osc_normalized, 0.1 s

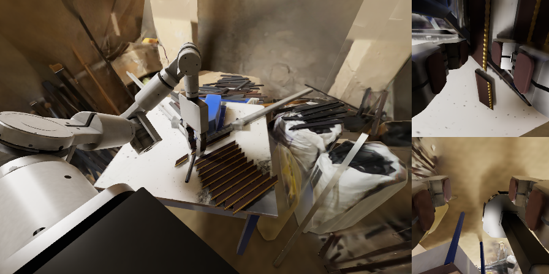R 360 -453 226, -4 -1 -100, -100 -4 4, 101. L 490 459 100, -1 -2 -100, -27 -96 2, 50. Base. Head 39 41. Camera 46 37 725, 58 47 -66, 63 -78 0

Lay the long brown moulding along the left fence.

[0.000, 0.000, 0.000, 0.000, 0.000, 0.000, -1.00, -0.001, 0.001, -0.002, 0.000, 0.000, 0.000, 0.03, 0.000, 0.000, 0.000, 0.000, 0.000]
